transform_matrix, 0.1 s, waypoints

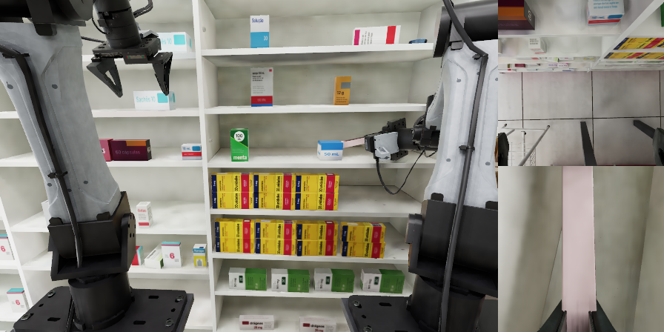R 484 -305 51, 82 55 -13, 2 21 98, 14. L 274 258 194, 44 -1 -90, 0 -100 1, 98. Camera -254 4 173, 96 6 -26, 6 -100 -2
right matrix: -0.570 0.020 0.821 0.484 0.806 0.206 0.555 -0.305 -0.158 0.978 -0.133 0.051; gripper: 0.014
left matrix: 0.896 0.005 0.444 0.274 0.010 -1.000 -0.009 0.258 0.444 0.012 -0.896 0.194; gripper: 0.098

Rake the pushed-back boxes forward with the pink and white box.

right matrix: -0.571 0.019 0.820 0.477 0.805 0.205 0.556 -0.302 -0.157 0.979 -0.132 0.055; gripper: 0.010
